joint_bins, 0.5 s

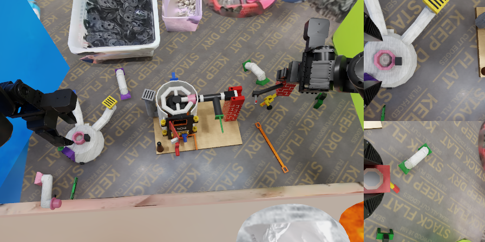R joints -90 -51 80 -75 -132 55 -55, 617 -325 177, 49 -6 -87, -11 -99 1, 40. L joints -106 69 -111 -99 24 26 -70, 463 335 109, 0 -26 -97, -100 -3 1, 61. Camera 146 3 873, 42 0 -91, 0 -100 0

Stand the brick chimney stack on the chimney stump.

112 143 123 99 80 125 80 0 128 128 128 128 128 128 128 166
